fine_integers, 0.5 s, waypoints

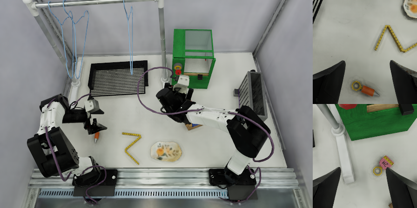R 362 -79 142, 89 -20 -40, -25 -97 -7, 76. L 230 267 147, 26 -83 -49, -95 -31 1, 79. Camera -174 -13 980, 50 4 -87, 0 -100 -4
36152,-7879,14236,25358,-3764,16753,7601,23008,26681,14681,18528,-13393,10781,7936

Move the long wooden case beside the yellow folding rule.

30793,-13356,12727,25702,-9094,12235,7648,22997,26666,14699,18523,-13377,10781,7990
